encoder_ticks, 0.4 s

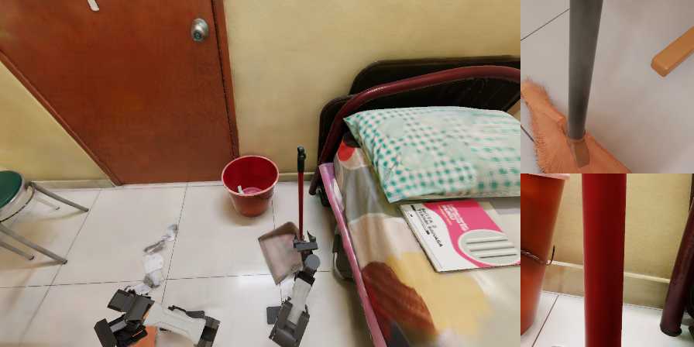R joints -33 63 16 49 -35 -8, 328 -350 177, 100 4 2, 3 -99 16, 57. L joints 71 38 59 -84 -43 -53, -51 371 213, -53 54 -65, 71 70 0, 58. Camera -86 -115 1209, 62 -3 -78, -5 -100 0
1678,2767,2233,2600,1655,1954,57,2856,2485,2719,1096,1562,1444,58

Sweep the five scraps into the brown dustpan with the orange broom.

1675,2772,2216,2577,1664,1963,55,2856,2485,2719,1096,1562,1444,58
